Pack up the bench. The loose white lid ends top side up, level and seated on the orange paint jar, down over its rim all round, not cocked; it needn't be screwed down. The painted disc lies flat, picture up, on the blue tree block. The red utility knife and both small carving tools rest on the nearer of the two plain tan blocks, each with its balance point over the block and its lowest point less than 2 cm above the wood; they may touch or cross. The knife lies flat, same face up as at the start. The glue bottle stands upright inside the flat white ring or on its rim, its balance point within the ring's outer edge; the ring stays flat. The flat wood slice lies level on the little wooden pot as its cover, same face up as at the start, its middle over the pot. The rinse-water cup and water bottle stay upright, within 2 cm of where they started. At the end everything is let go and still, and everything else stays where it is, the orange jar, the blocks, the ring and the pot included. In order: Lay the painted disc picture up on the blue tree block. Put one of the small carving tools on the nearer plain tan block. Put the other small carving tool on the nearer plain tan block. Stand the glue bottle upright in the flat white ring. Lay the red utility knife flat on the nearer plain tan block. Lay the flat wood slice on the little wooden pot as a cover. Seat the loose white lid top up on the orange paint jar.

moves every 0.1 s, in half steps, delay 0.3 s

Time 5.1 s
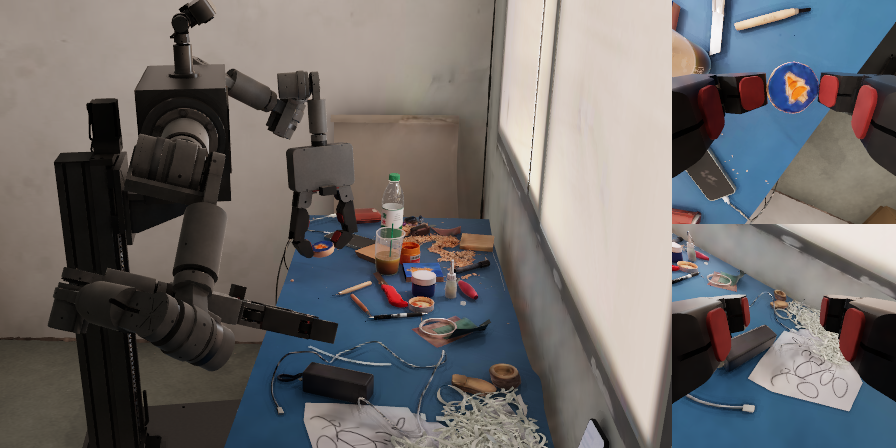C520 R490679588593532517528466410106e433640519 L495704747506599485408499460038e472615826

L506440497496480498490
L515416494495472495490
L519402494495466493490
L535402496493466491490
L549406496493466491490
L565424498495470493490e515492474
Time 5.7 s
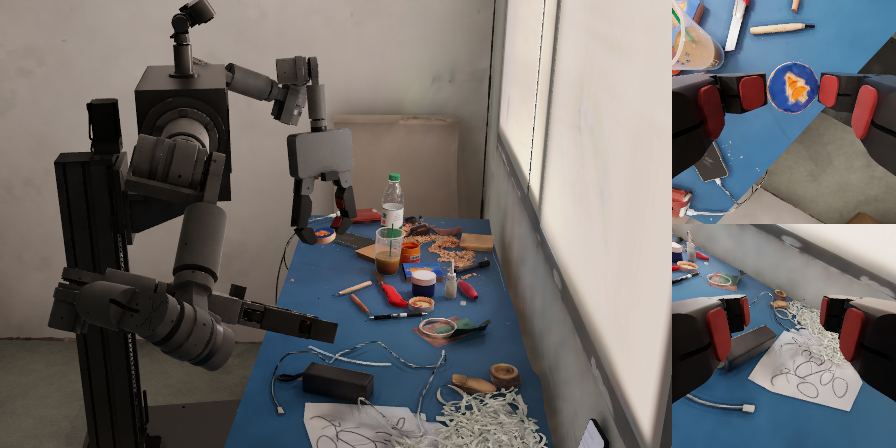C520 R490679588593532517528466410106e433640519 L496692747508599485417499445038e473604827

L576438502495474495490e520512466
L591458501495478495490
L598474502497484496490
L602486503497488496490e519530462
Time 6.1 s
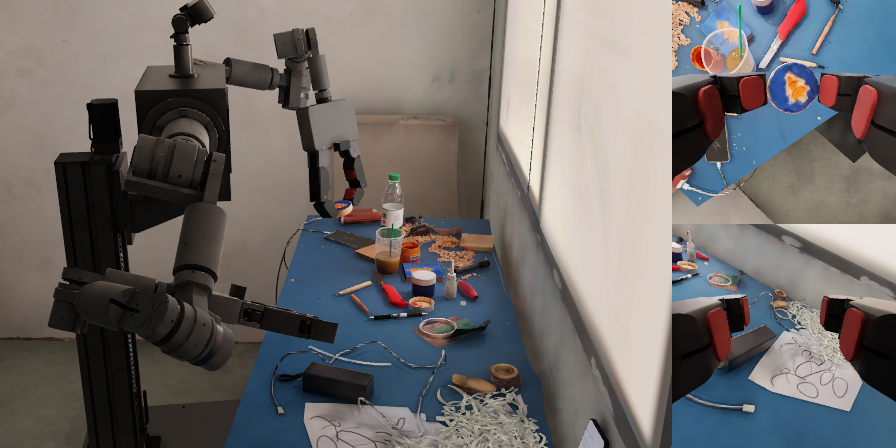C520 R490679588593532517528466410106e433640519 L509673747518597483432500427038e475594824

L602496505497490496490e522544456
L600502505497492496490
L602502507499492496490
L602504503497492496490e518516450
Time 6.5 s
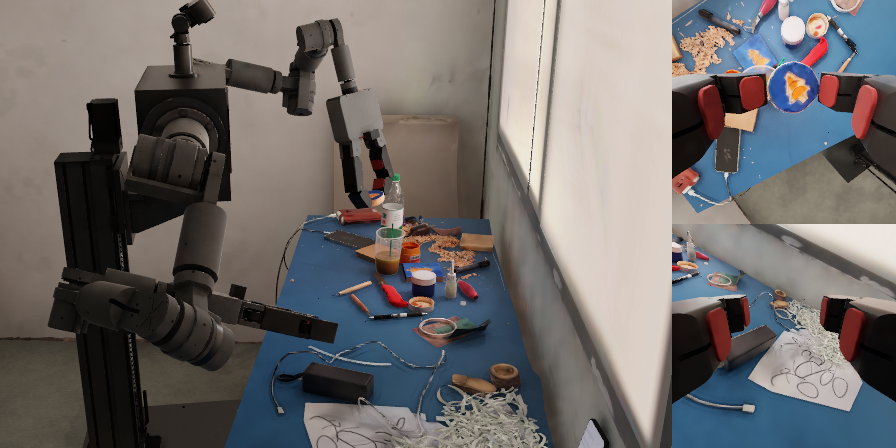C520 R490679588593532517528466410106e433640519 L530668747523596483441500419038e478597818

L602510503496492498490e520520440
L584540505502492502490
L564570500503492506490
L536588499505494509490
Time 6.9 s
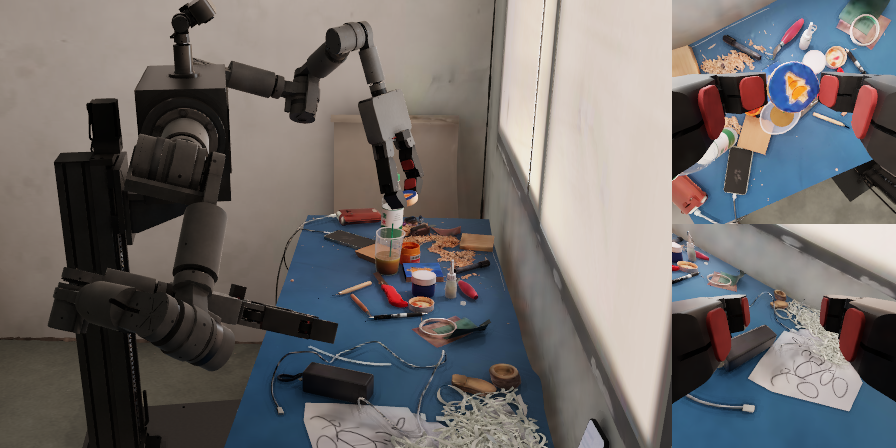C520 R490679588593532517528466410106e433640519 L552669749527595482446500416038e482600809

L514598498507496511490e507536442
L504604499506498513490e506534436
L504602499507498511490
L503594494507496509490
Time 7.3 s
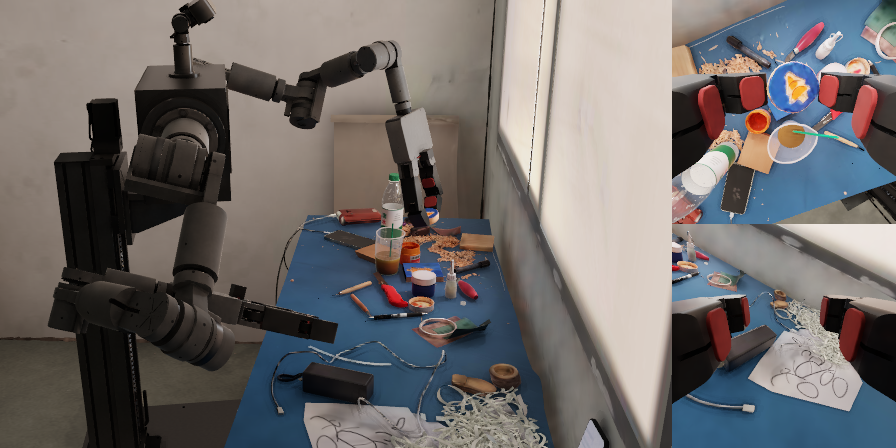C520 R490679588593532517528466410106e433640519 L564684749523596486451500413038e484602797

L503582494505498509490
L502560496
L499546496
L500522498
